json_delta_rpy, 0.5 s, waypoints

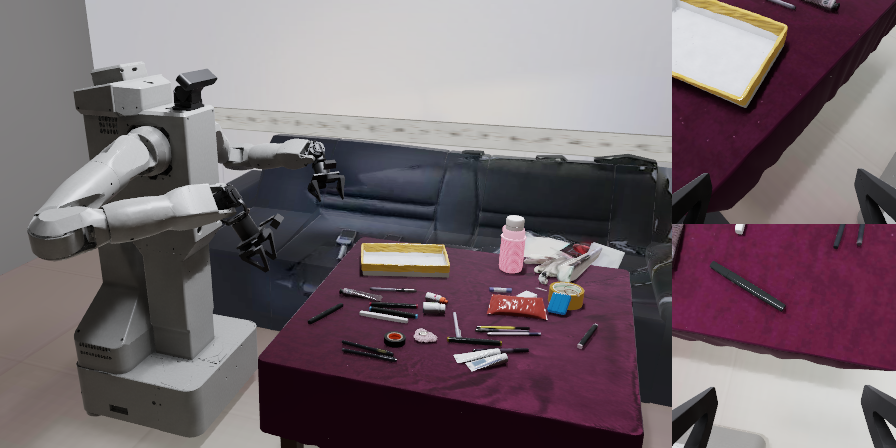R 487 -270 194, 53 10 -84, 18 -98 -1, 89. L 448 358 190, 50 -57 -65, -75 -66 0, 89. Base. Head 0 40. Camera 1182 -1695 880, -31 89 -34, 94 33 0

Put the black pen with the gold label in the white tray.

{"right": {"position": {"x": -0.1, "y": -0.2, "z": -0.7}, "rotation": {"roll": 0.0, "pitch": 0.1, "yaw": 0.0}}, "base": {"forward": 22.9, "left": 10.2, "turn_left": 0.0}}
